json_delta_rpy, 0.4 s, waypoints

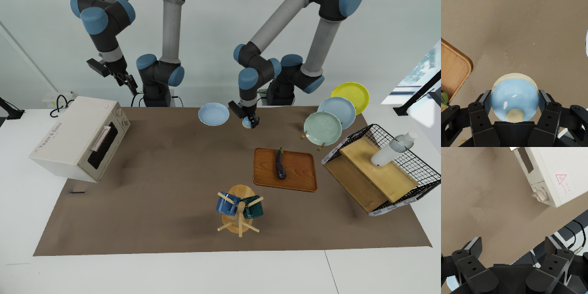R 326 -411 310, -4 0 -100, -65 -76 3, 85. L 366 137 127, -6 16 -99, -86 -50 -2, 60. Camera 1036 -45 901, -56 3 -83, 4 100 2

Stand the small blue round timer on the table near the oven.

{"right": {"position": {"x": 0.0, "y": 0.0, "z": -0.1}}, "left": {"position": {"x": 45.0, "y": -212.9, "z": 0.4}, "rotation": {"roll": -1.5, "pitch": 1.6, "yaw": 28.4}, "grip": 0.24}}
